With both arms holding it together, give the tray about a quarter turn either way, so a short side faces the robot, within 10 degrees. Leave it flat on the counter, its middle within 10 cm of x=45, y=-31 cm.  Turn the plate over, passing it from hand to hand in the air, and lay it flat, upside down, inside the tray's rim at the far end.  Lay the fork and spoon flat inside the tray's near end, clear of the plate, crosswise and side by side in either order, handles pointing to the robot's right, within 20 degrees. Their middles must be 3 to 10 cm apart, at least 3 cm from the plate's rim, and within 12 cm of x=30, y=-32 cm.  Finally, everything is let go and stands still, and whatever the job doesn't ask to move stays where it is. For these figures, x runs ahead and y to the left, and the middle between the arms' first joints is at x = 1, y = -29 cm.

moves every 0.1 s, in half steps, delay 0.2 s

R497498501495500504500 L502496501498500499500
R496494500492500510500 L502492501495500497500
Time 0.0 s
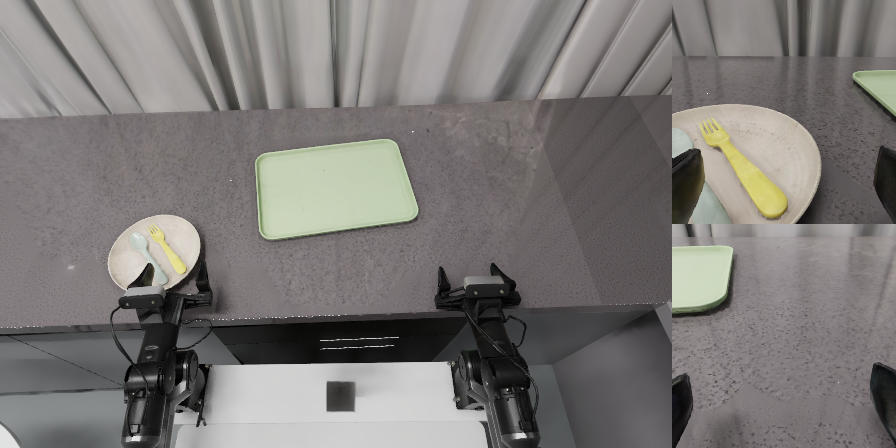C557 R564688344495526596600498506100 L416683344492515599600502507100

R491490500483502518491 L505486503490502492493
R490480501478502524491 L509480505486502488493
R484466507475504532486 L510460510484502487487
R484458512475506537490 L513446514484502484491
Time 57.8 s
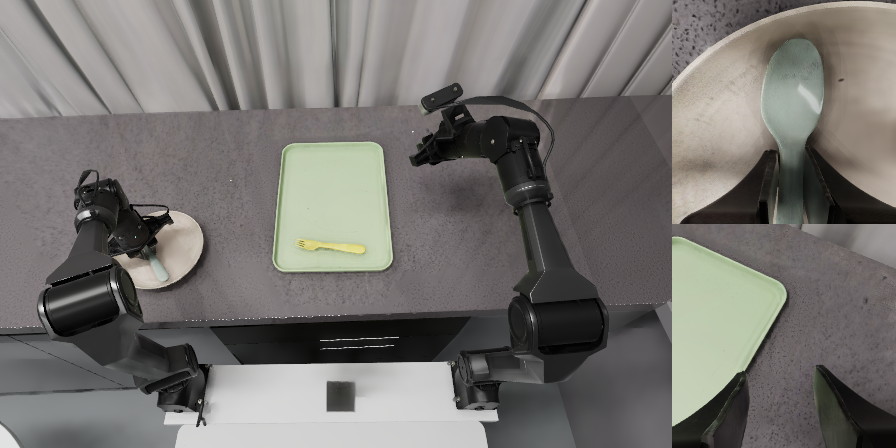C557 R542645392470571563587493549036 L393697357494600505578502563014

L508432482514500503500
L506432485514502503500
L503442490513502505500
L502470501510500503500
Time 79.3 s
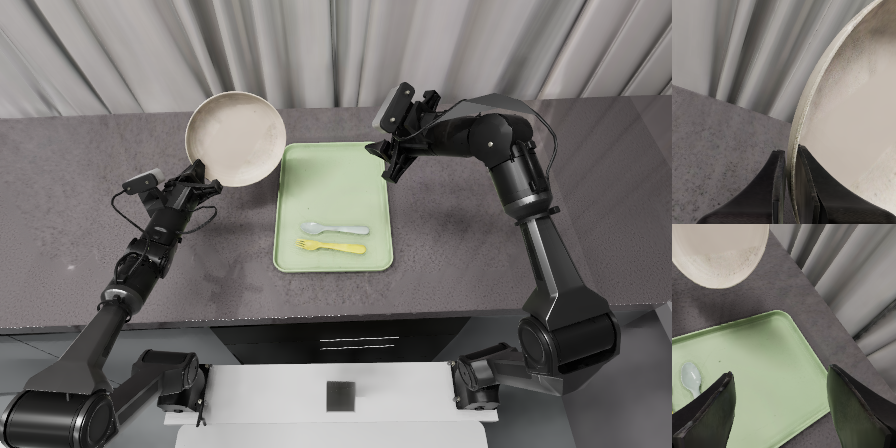C557 R513623375437554556543464583052 L432651383516512598593465489005

R469466460512478502500 L590416495553536520495
R469468460512480502500 L591416489556536519495
R474470465510482503500 L591414480558536516495
R476474469510484503500 L586418472557534513495
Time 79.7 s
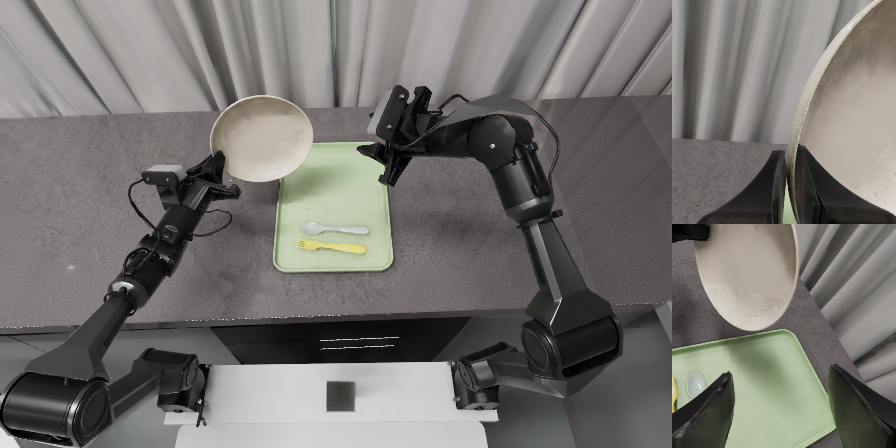C557 R510619372432551553536459584052 L442646384530501596594480471005

R481478476507488504500 L564430476544526506495
R485482478505490503500 L555434475540524502495
R486484481504490505500 L550440475538522501495
R486484481503492504500 L549440474537522500495
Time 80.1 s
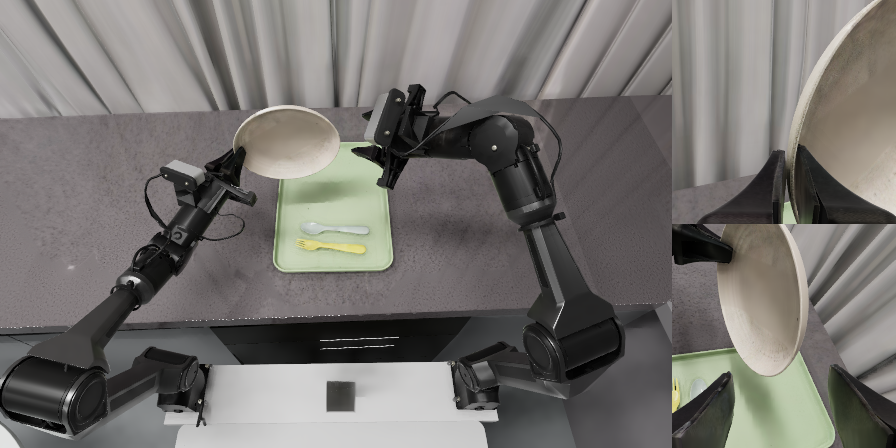C557 R507617369429548551530455584052 L454640381545488589589498455005

R487486482503492504500 L542440473536518497495
R489486483503492504500 L534444475531516494495
R491490484503494504500 L524448481527512492495
R492490489 L513458489519508490495
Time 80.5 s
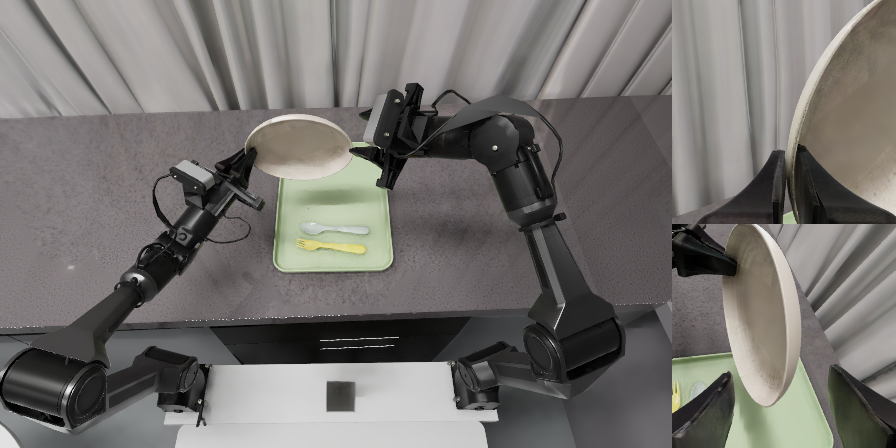C557 R506616368428547551529454584052 L460638379552482583585508448005

R494492494501498503500 L507466495512506491495
R496494500500500504500 L503472499510504490495
R496496503 L502476501508502490495
R498498508500502504500 L498478503506502490495
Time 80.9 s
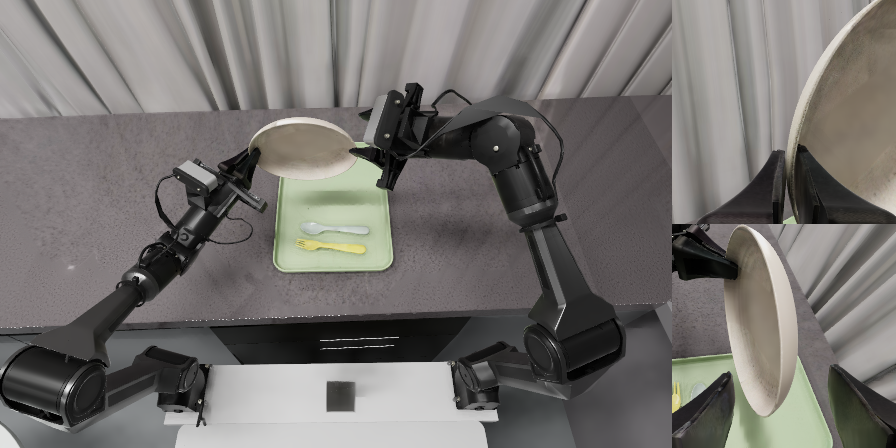C557 R506615368427547550528453584052 L460638379553481583585509448005

R495498504 L499476502506502490495
R495498504 L501470498509504489495
R495498504 L504466497511504488495
R496500503 L505462496514506487495
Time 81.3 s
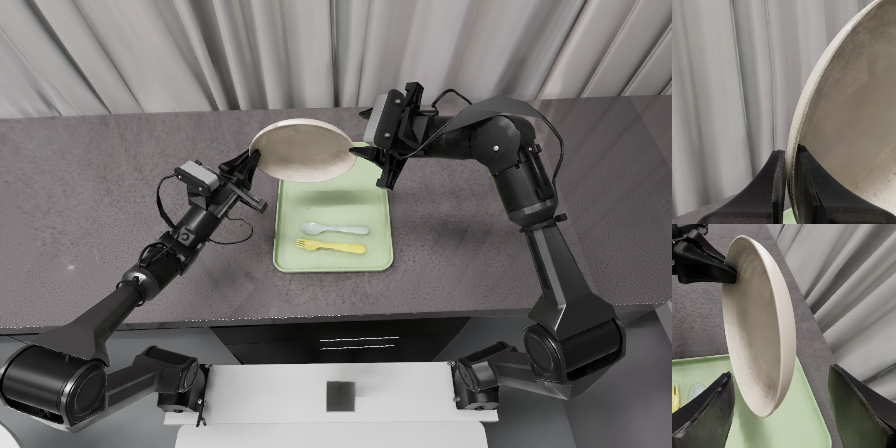C557 R506615368428546551528453584052 L460640380552484584585509448005

R495500502 L503460495514506487495
R495500502 L503460495514504487495
R495500502 L505460496514506487495
R495500502 L505460496514506487495
R495500502 L503460495514504487495
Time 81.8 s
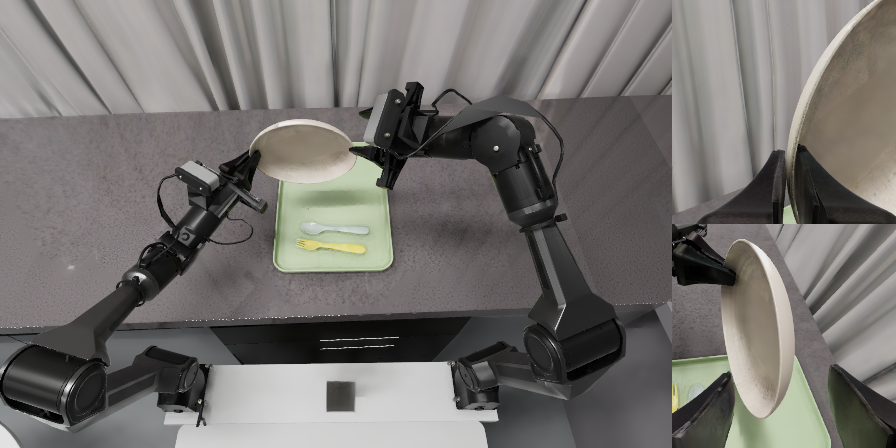C557 R506615368428546551529453583052 L460640380552485584585509448005

R495500502 L505460496514506487495
R495500502 L503460495514504487495
R497502501 L502460497514504487495
L503460495514504487495
R496502500 L502460497514504487495
L502460497514504487495
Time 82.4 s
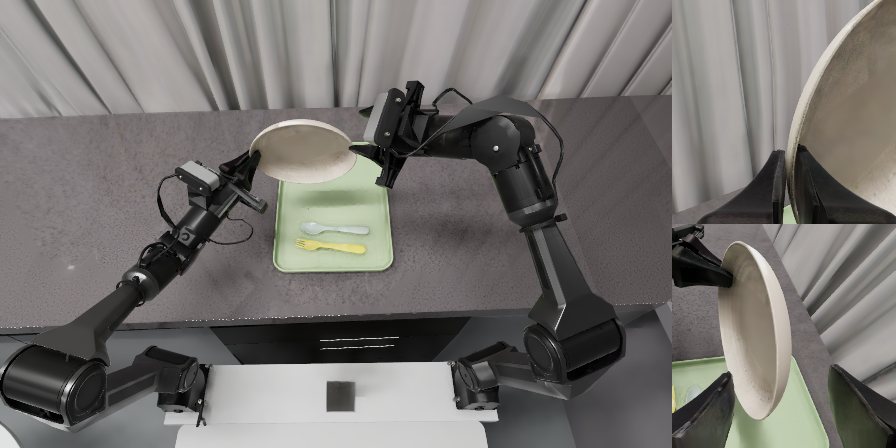C557 R506615368427546551529453583052 L460640380552485584585509448005

L502458497514504487495
R493510512497502501506 L503458495514504487495
R488516521493504501506 L503458495514504487495
R474528543490506501500 L503458495514504487495
R463538559490508501500 L503458495515506485495
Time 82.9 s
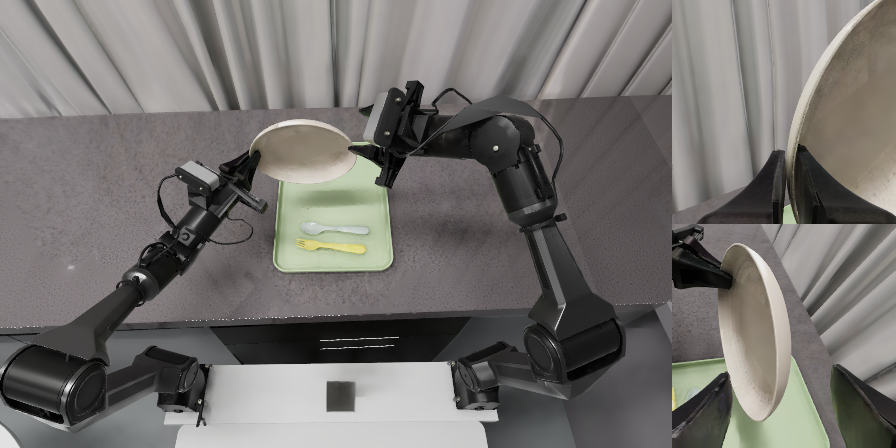C557 R506615369427545552530453583056 L460640380552486584585509448005

R471526548495508502500 L503456495517506486495
R467522543497506501500 L503456495515506485495
R464520537 L506456494515506485495
R460522535500502500500 L506458494515506485495
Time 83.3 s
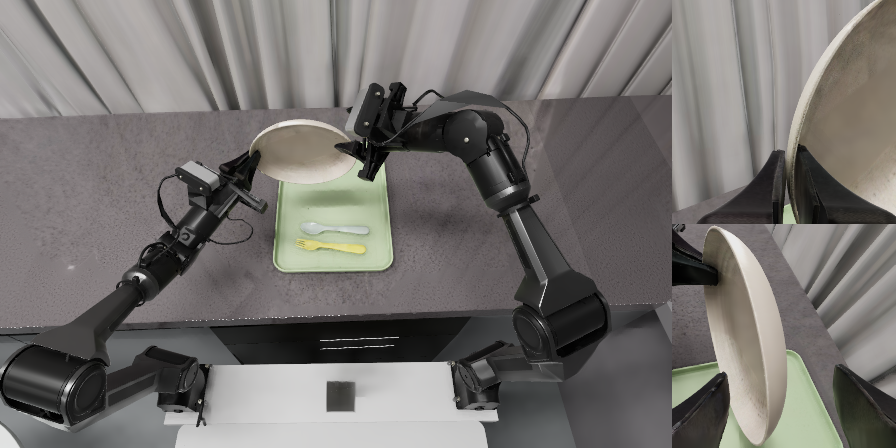C557 R500622377429548551534459585058 L460640380552486584585508448005

R472514526 L506456494516506488495
R478506520 L503458495516506488495
R481500514 L503458495515504485495
R482496513 L506456494515506485495
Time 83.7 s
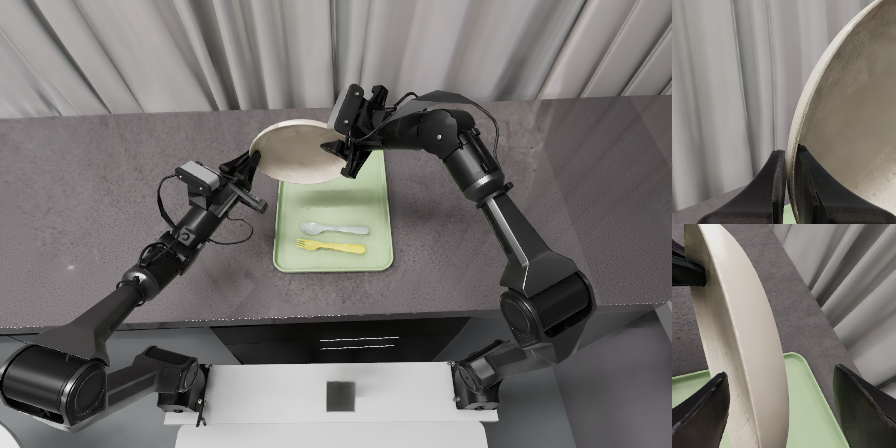C557 R494627382429550550534462586058 L460640380552486584585508448005

R489492508 L503456495515506485495
R491490504 L503456495516506488495
R492488502507500499500 L506456494516506488495
R492488502506500501500 L506456494517506486495
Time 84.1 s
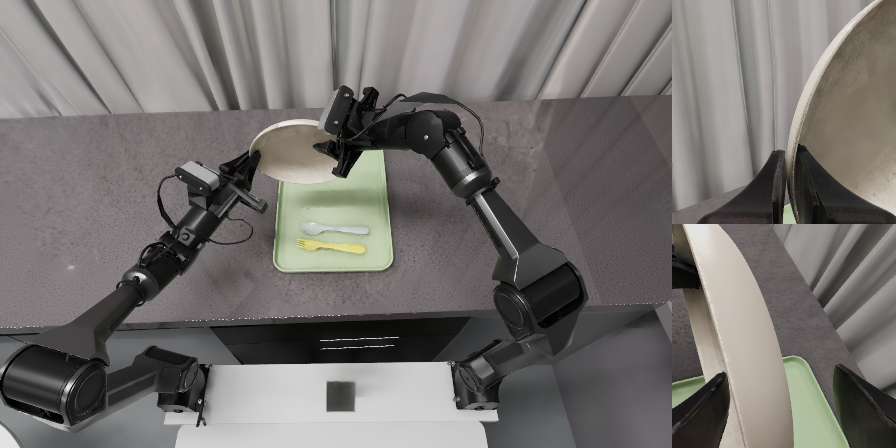C557 R491630384429550550534462586058 L460640380552486584585508448005

R498490499504500500491 L506456494515506485495
R505492491502498497491 L503456495517504486495
R507492488502498497482 L503456495517504486495
R507492488502498497482 L503456495517504486495
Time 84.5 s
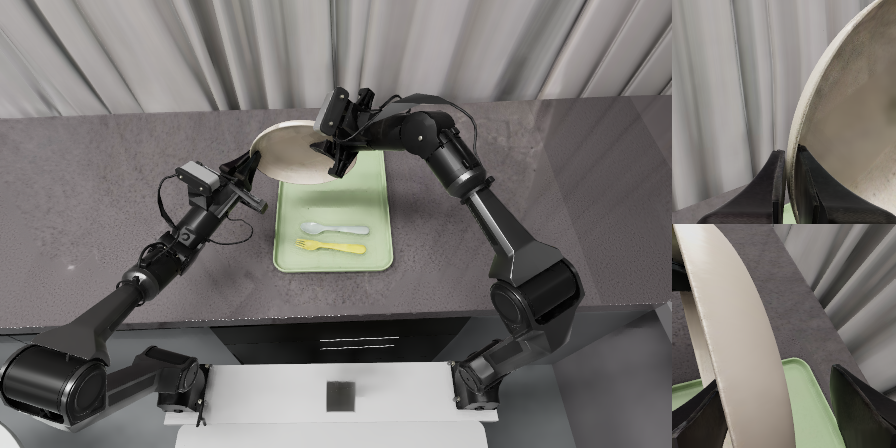C557 R490631385429550550534462586052 L460641380553486584585508448005

R507490488501498498482 L503456495515506485495
R506490490501498498482 L506456494515506485495
R506490490504498497482 L506456494515506485495
R504488489503498499485 L506456494516506488495
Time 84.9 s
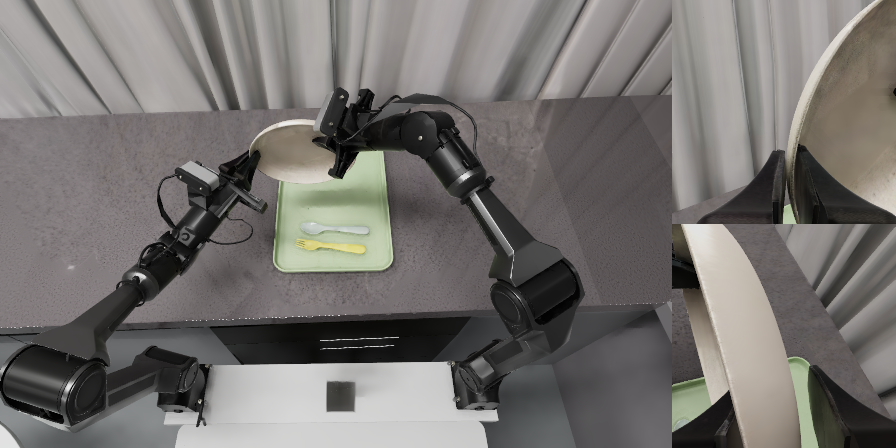C557 R490631384429551549533462586026 L460641380552486584585508449005

R505486491503498499488 L506456494516506488495
R506484494504500500489 L506454494517506486495
R506482497505502503489 L507452492517506486495
R506482497505502503494 L507452492517506486495
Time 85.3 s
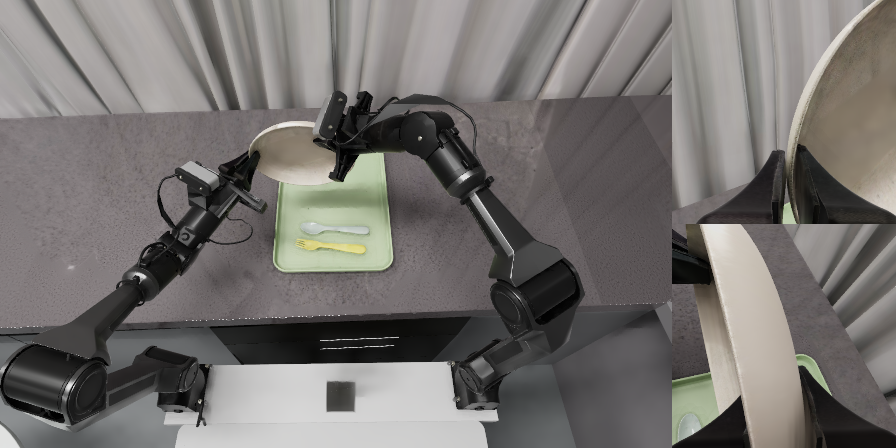C557 R489632383429552547531463587015 L459641380552486584586509449005

R506480497505502503494 L507452492517506486495
R506482497503502502494 L507452492517506486495
R506482497 L507452492517506486495
R506480497 L507454492517506486495
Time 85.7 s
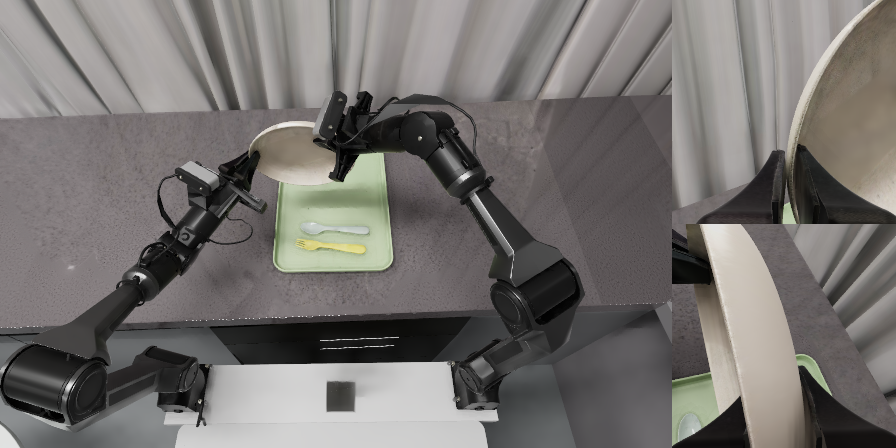C557 R489632383429552547531463587015 L459641380552486584586509449005

R506480497 L507456492515506485495
R505482496 L506456490514506487495
R505484496 L506458490511506488495
R505484496 L506460490511506488495
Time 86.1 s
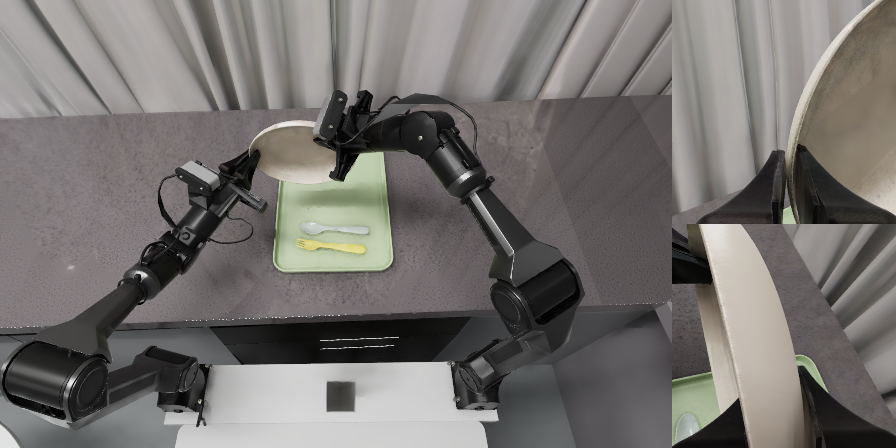C557 R489632383429552548531462587015 L459641381552485584586509449005

R505484496 L506460490511506488495
R505484496 L506460490511506488495
R505484496 L506458490511506488495
R505484496 L506458490511506488495
R505486496 L506462490511506488495
R505488496 L506464490509506487495
R504490497 L506464490509506487495
R504492497 L503466490509506489495
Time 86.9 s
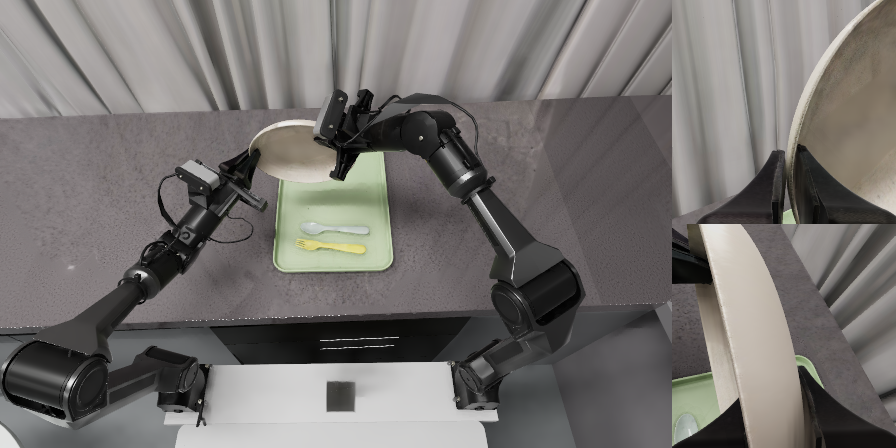C557 R490631383429552548531461587014 L460640381552484584585510449005

R503492499 L503466490509506489495
R503492499 L505468491509506489495
R503494499 L503468490509506489495
R503494499 L503468490509506489495
R503494499 L503468490509506489495
R503494499 L503468490509506489495
R503494499 L503468490509506489495
R503496499 L505470491509504489495
L504476493506504490495
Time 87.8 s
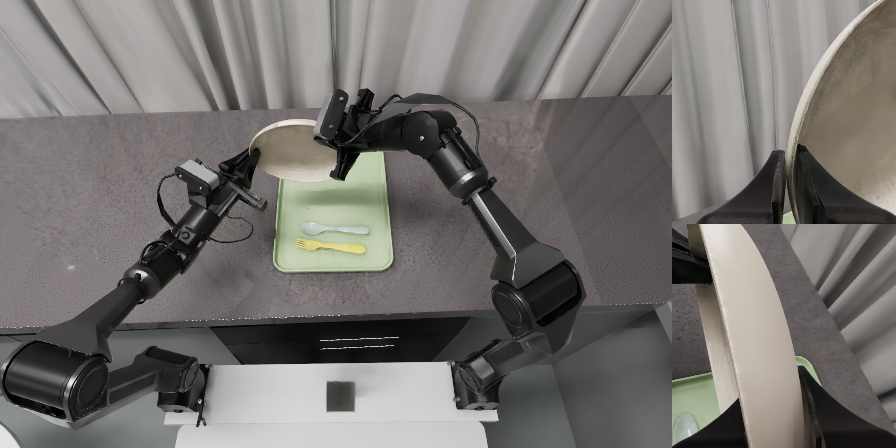C557 R490630383429551549531461587014 L460639380552483583585509448005

L503480495504502493495
R501504503 L503482495503502495495
R501504503 L502484497503502495495
R501504503 L502484497503502495495
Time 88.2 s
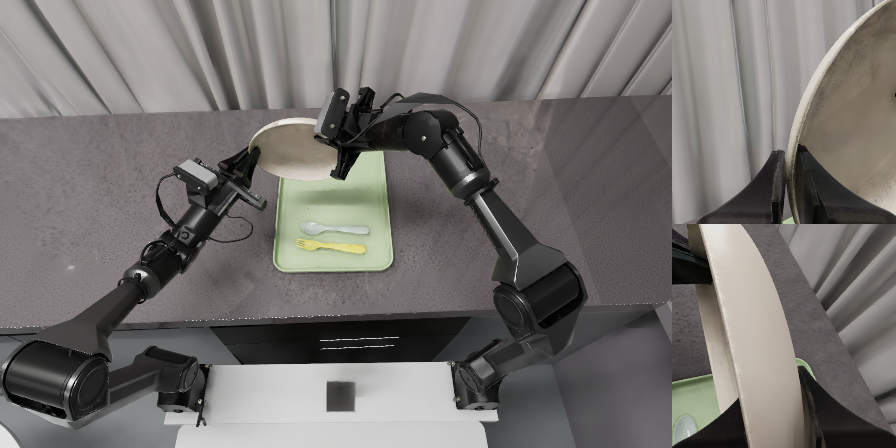C557 R490629382429550549531460586014 L460638380553480583585508448005

R501504503 L502484497503502495495
R501506503 L502486497503502495495
R501506503 L502486497503502495495
R501506503 L502486497
R501506503 L502486497
R501506503 L502488497
R501506503 L503488495
R501506503 L503486495
R499506502 L502486497503502495540
R499506502 L502488497503502495540
R500504500 L502496497503500502530
R501496498506496497490 L500530504495494513511
R502492497509496496490 L499542511491492516500
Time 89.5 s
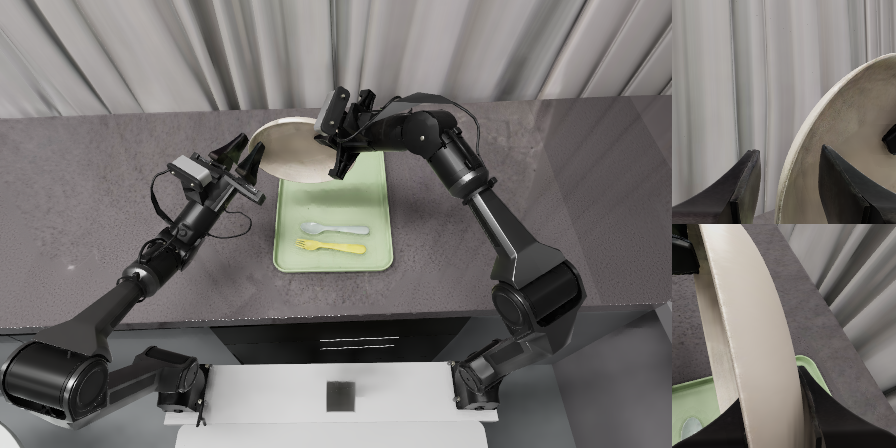C557 R490631383429552549534465587014 L461631379553471579584503445038

R502490497509496496490 L498544512490492517500
R500490496509494496490 L487548499490492517500
R500490496511494497490 L478548486493494517500
R503486511518498496490 L459558471493494517500
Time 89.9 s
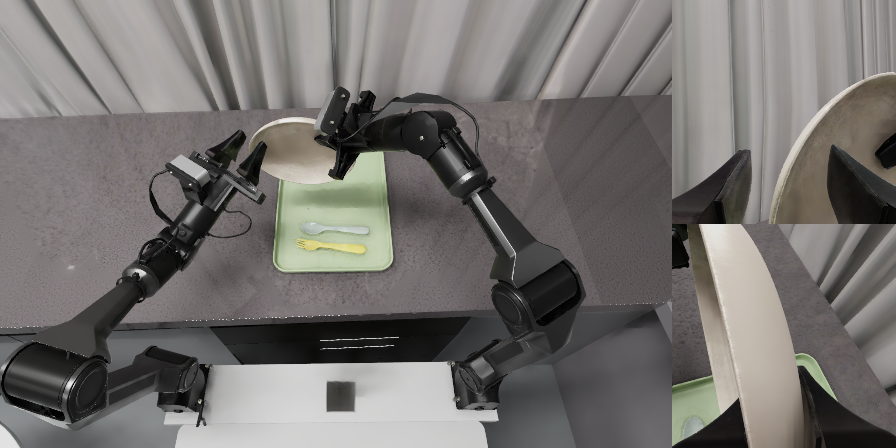C557 R490631383430552548535466587014 L461629378553469579583503444044

R503480527527502497490 L442568464493492517500
R503476531530504499490 L444572469490490517500
R508492543534506492490 L440582476486488517500
R510510551536506484490 L433592486481486517500
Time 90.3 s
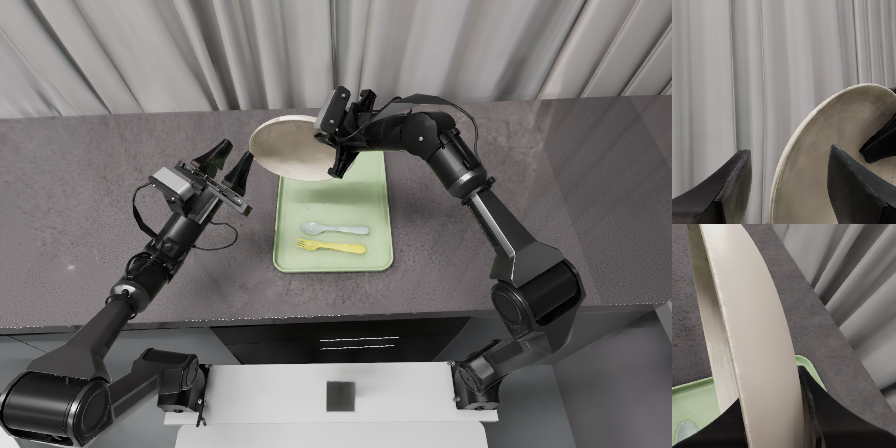C557 R490631385430549551537463585014 L455629371554466577583504444044

R510516549536504481490 L434594495478484515500
R511524554543504476490 L443590503477486512500
R514526561549506473490 L452580508477486508500
R512510545543504476490 L467560507484490505500
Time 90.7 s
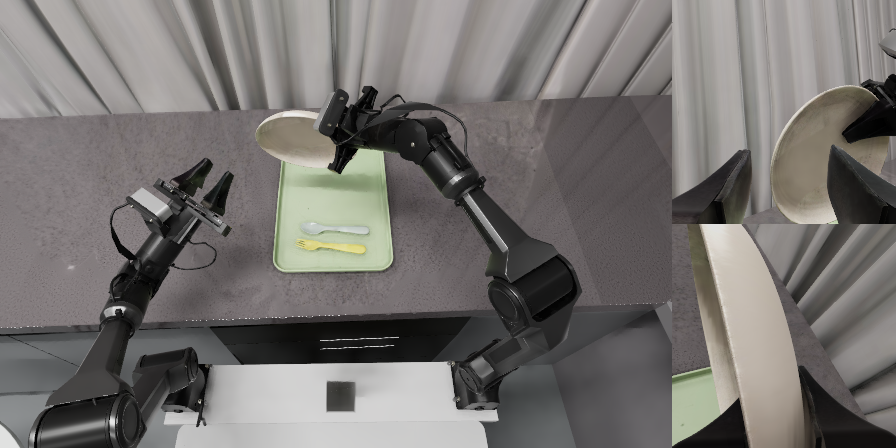C557 R492636394436546561539451578014 L445635365554471579584507446044

R512510545545502472490 L479540509489492503500
R513510546549502470490 L484528512495492502500
R513512546558502466490 L487524511496494503500
R513516546560500462490 L487526511496494503500
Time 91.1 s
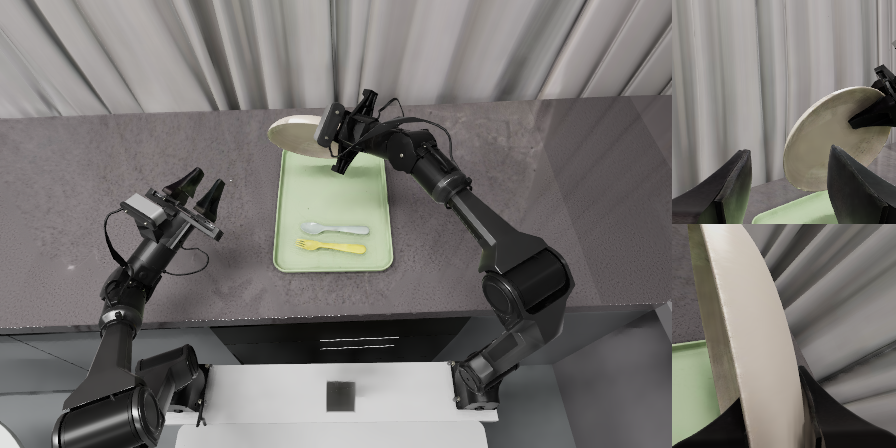C557 R494643402443543570537438569014 L441640366551477583586505449044

R509512537561498460490 L487524511496494503500
R506506531562494461490 L488524509496494503500
R501502519562492461490 L488524509496494503500
R496500511564490462490 L488526509496494503500
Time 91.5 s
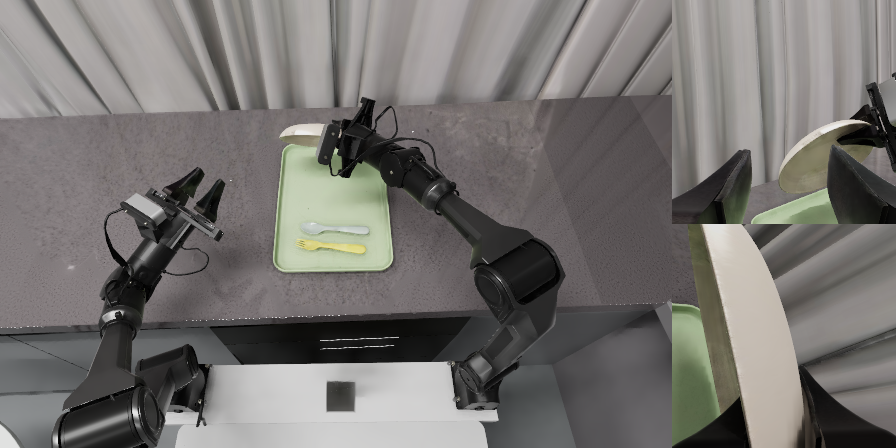C557 R497652410450535579527420553014 L441640366551477583586505449044

R488500500564486462490 L488526509497494501500
R483498493566484463490 L490524510497494501500
R478498486562482466490 L490524510496494503500
R475496479558482470490 L487524511496494503500
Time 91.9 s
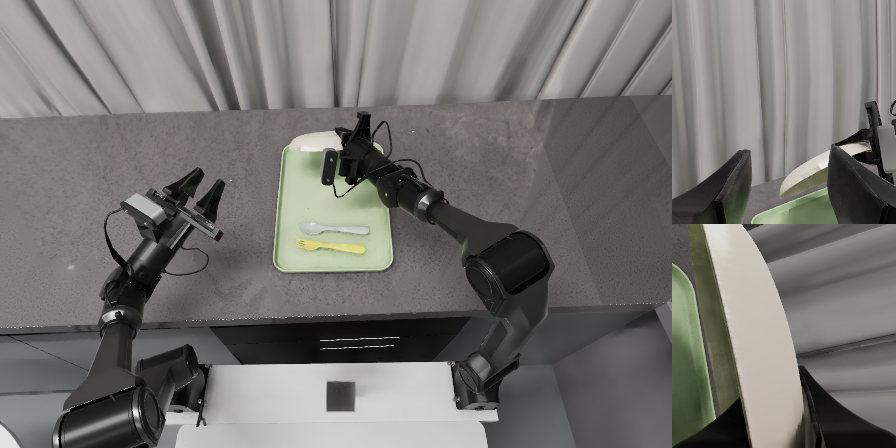C557 R498662413453523585509405531014 L441640366551477583586505449044

R475492475549484477490 L487524511497492501500
R478488474543484480490 L487526511497494501500
R479484477536486485490 L487526511496492503500
R481482480532488488490 L488526509496494503500
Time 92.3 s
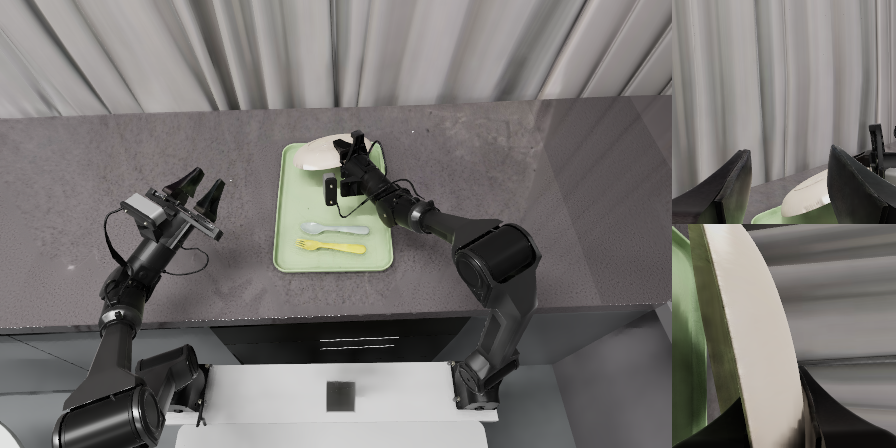C557 R497669412451516586499402517014 L441640366551477583586505449044

R486486481514490483517 L487526511496492503500
R490490481499492477517 L487526511496492503500
R494496478486492472531 L487526511496492503500
R497496476481492469519 L487526511496492503500
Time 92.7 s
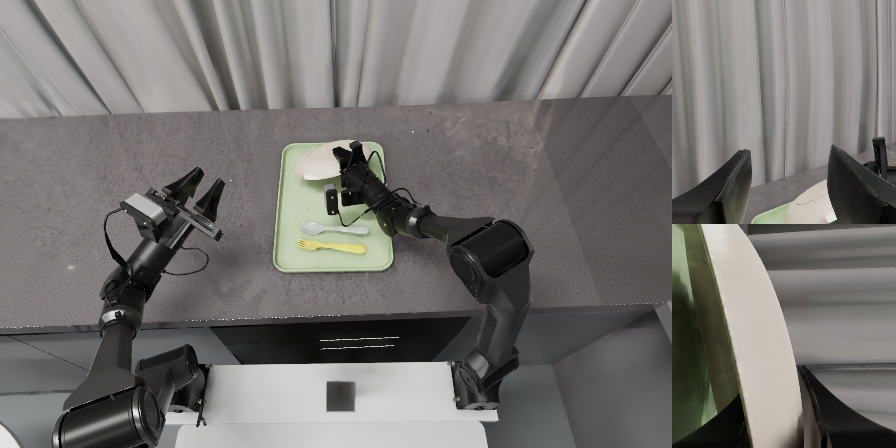C557 R497675410450516585495401515023 L441640366551477583586505449044

R498484478483492472528 L487528511496492503500
R496478482486492476519 L487526511496492503500
R495474484487492479528 L487526511496492503500
R496474486487492479519 L487526511496492503500
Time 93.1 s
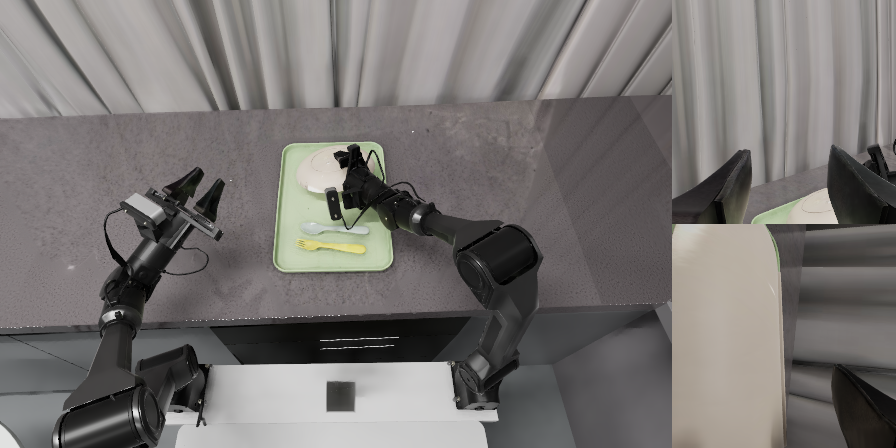C557 R499681407453540579483409537065 L441640366551477583586505449044

R496482486486492476525 L487528511496492503500
R497490489484490475517 L487528511496492503500
R499500486484490475509 L488526509496494503500
R499510481481488476500 L490526510495494502500
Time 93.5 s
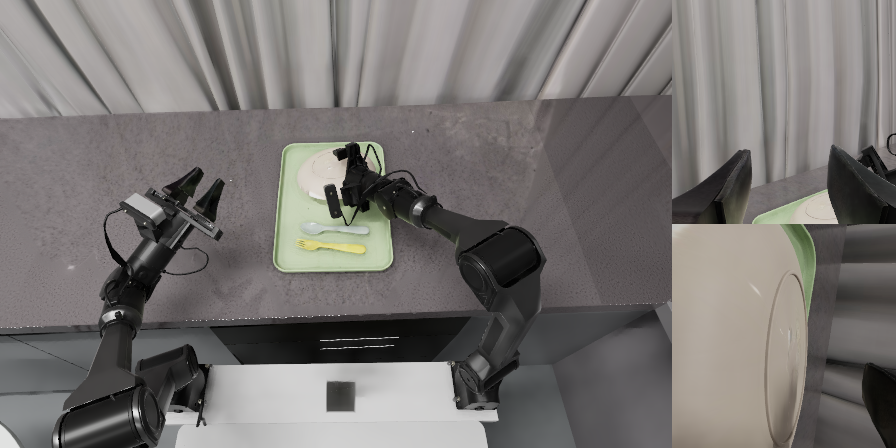C557 R500684406457554572478416550095 L441640366550477583586505449044

R502520480480490478500 L490526510495494502500
R503520479480490475500 L490526510495494502500
R509504471490490481500 L490526510495494502500
R518498460495490484500 L490526510495494502500
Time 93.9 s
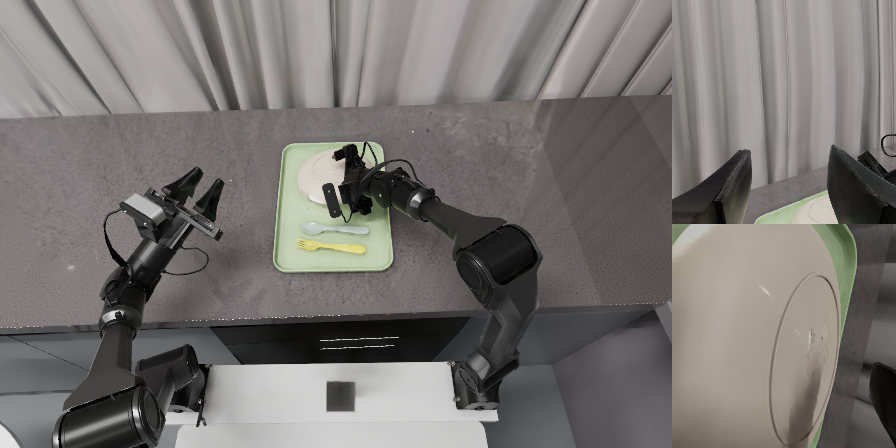C557 R500687403461567563472426561099 L441640366550477583586506450044

R528488449502488485500 L490526510495494502500
R533480441502488485500 L491524509495496502500
R534456439504486484500 L493518508
R532430442508486486500 L495510504
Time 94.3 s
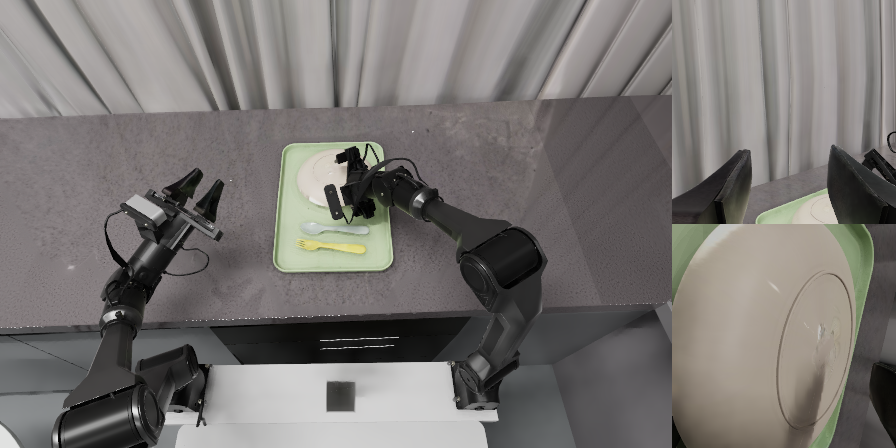C557 R502688399463571559471430566099 L440641366549478584587505450044

R524432456509486489500 L496506503
R519434465509488489500 L496504503
R515440472509488487500 L497504501
R513438477509488487500 L497504501
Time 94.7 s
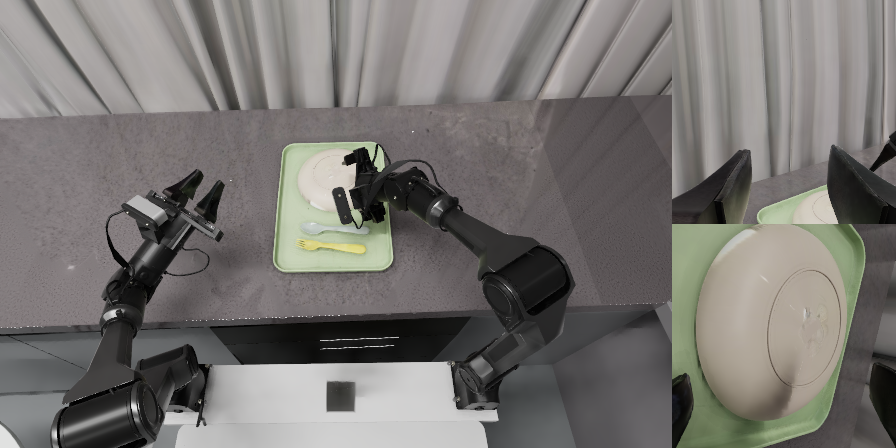C557 R506679392462572559471431566099 L440642367549478584587505451044

R510436483510488490500 L496506503
R509442487510488490500 L497504501
R509456489511488488500 L497504501
R509462489509490487500 L497504501
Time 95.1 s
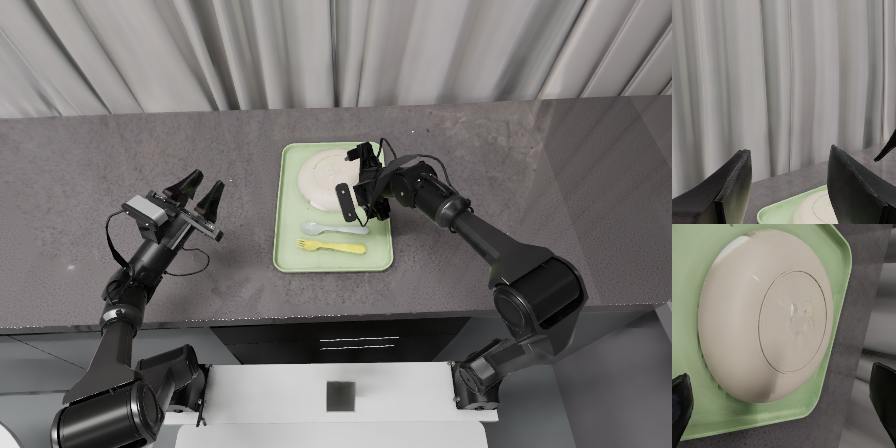C557 R508671389462572559471431566099 L440643367549478584587505451044

R510466490509490487500 L497504501
R509466489509490489500 L497504501
R510466490509490489500 L497504501
R508472490509490487500 L499504502
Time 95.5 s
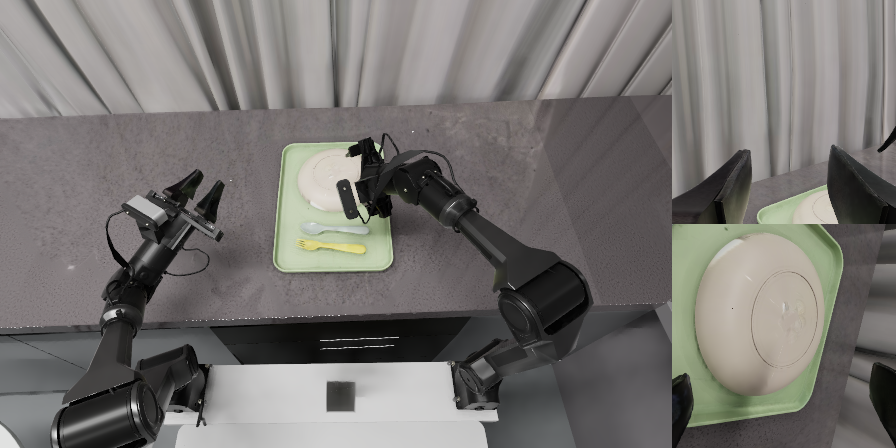C557 R508668388462572559470431566099 L440643367549478584587505451044

R507480499512490486500 L500504500
R506486506514488487500 L500504500
R506486506514490487500 L500504500
R504486505514488487500 L500504500
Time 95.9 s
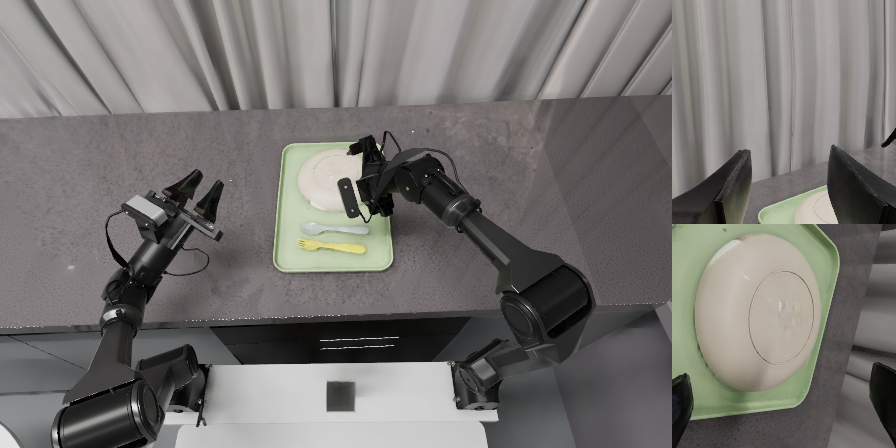C557 R509666387462572559470431565099 L440643367549479585587505451044

R505488503511490488500 L500504500
R506490501512490486500 L499504502
R506490501511490488500 L499504502
R506490501511490488500 L499504502
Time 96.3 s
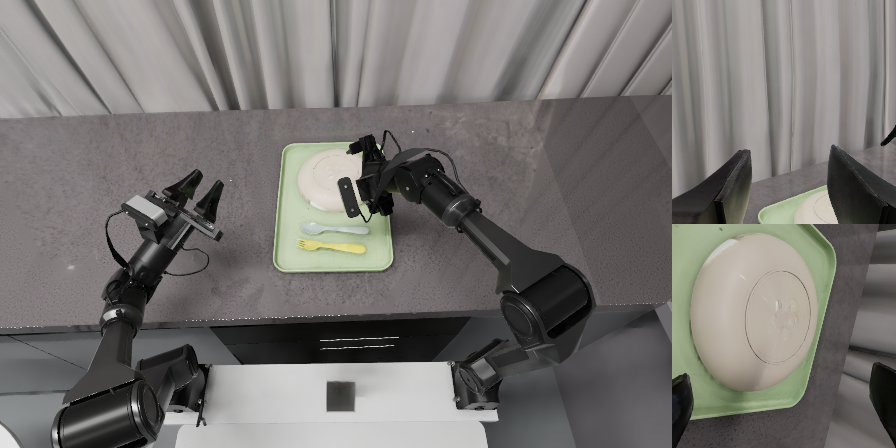C557 R509666388462571559470430565099 L440643367549479585587505451044

R506490501511490488500 L497504501
R507490499509490487500 L497504501
R507492499509490487500 L499504502
R507492499509490487500 L500504500
R507492499509490487500 L500504500
R507492499509490487500 L500504500
R507492499509490487500 L500504500
R505492498509492489500 L499504502
R504492500507494492500 L497504501
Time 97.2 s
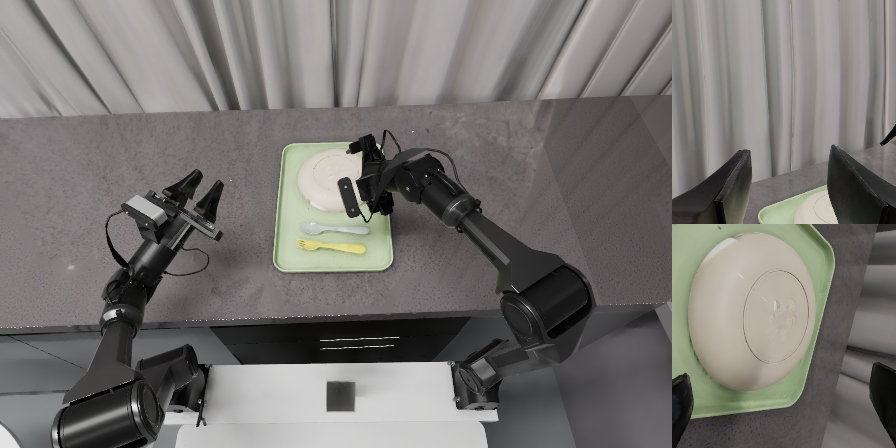C557 R509666388462570560469429563099 L440643367549479585587505451044

R501496498503496495500 L497504501
L499504502
hold
L500504500
